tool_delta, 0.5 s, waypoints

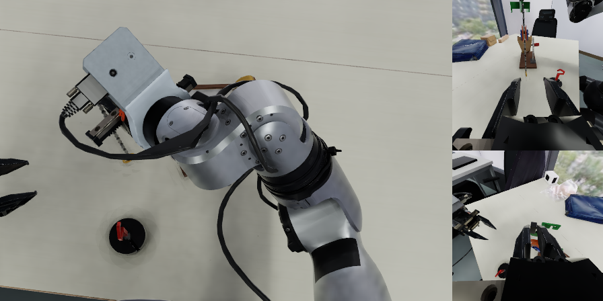R -123 455 243, -64 49 60, 67 -2 74, 10. L -244 564 174, 90 23 37, 38 -1 -92, 36. Camera 681, 0 94 35, 100 0 0

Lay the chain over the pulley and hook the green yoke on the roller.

R414615487510514559490 L500500500500500500501
